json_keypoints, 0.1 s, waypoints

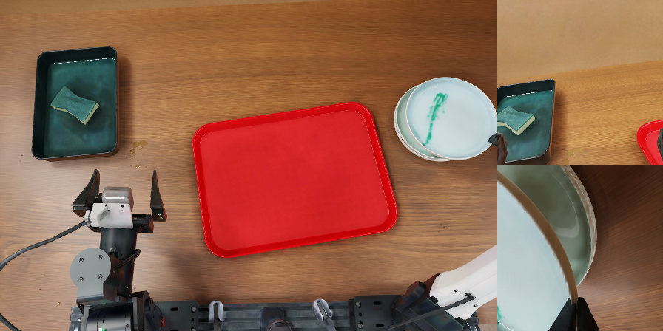R 325 -453 102, 20 32 -92, -54 -75 -38, 2. L 242 258 185, 100 -2 -9, -3 -100 -9, 97. Camera 41 43 888, 30 0 -95, -3 -100 -1
{"right": {"points": [300.8, -491.5, 213.0, 331.1, -444.2, 106.4, 318.8, -461.0, 97.8]}, "left": {"points": [122.6, 261.2, 196.3, 240.3, 200.4, 180.2, 243.9, 316.5, 190.2]}}

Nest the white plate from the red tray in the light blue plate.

{"right": {"points": [307.2, -498.4, 200.4, 339.7, -451.6, 94.4, 329.0, -466.5, 86.4]}, "left": {"points": [122.6, 261.2, 196.6, 240.3, 200.4, 180.7, 243.9, 316.5, 190.7]}}
